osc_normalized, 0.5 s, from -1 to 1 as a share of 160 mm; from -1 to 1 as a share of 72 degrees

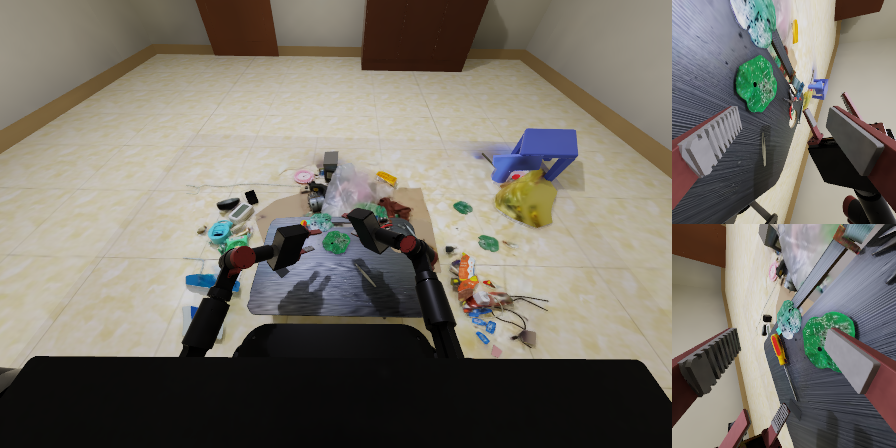R 617 -48 135, 67 47 -57, -37 -46 -81, 70. L 553 78 123, 56 -66 -50, 32 -38 87, 70. Base. Camera 109 0 791, 61 0 -79, 0 -100 0

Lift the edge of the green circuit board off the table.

[-0.001, -0.001, -0.093, 0.000, 0.000, 0.000, -1.00, -0.004, 0.001, -0.092, -0.001, 0.001, -0.001, -1.00, 0.000, 0.000, 0.000]
